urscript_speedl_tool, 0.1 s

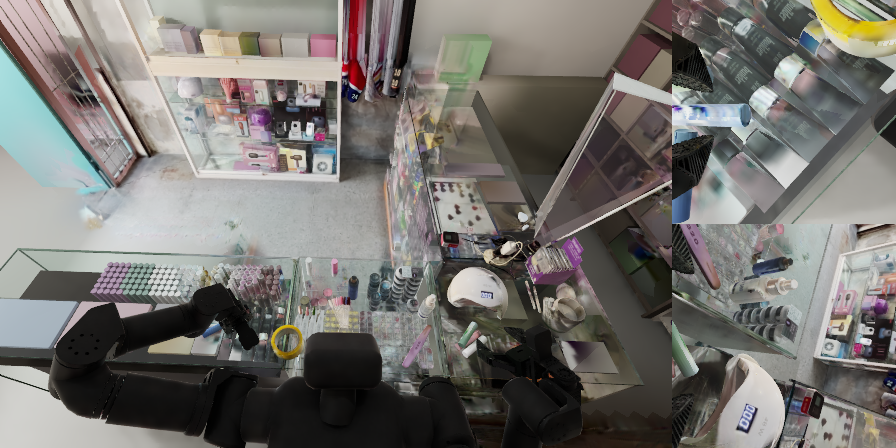R 455 936 358, -26 59 77, 94 -3 34, 95. L -339 1062 431, -13 98 17, -78 0 -62, 39. Camera 1114, 0 77 64, 100 0 0

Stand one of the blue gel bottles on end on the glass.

speedl(in_tool([0.000, 0.000, 0.000, 0.00, 0.00, 0.00]), a=5) # right
rq_move(0) # right
speedl(in_tool([-0.002, -0.001, 0.055, 0.00, 0.00, 0.04]), a=5) # left
rq_move(147) # left
